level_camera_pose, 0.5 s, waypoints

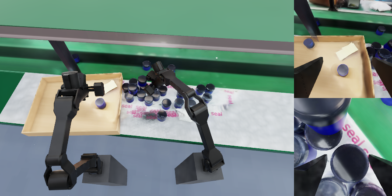R 25 912 605, -34 89 30, 68 1 73, 71. L -304 669 450, -4 65 76, 100 1 5, 86. Camera 959, -1 87 49, 100 2 0
R506728401466589530568501573071 L424667362496565576600501505086

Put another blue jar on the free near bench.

R506729401466589531569501573044
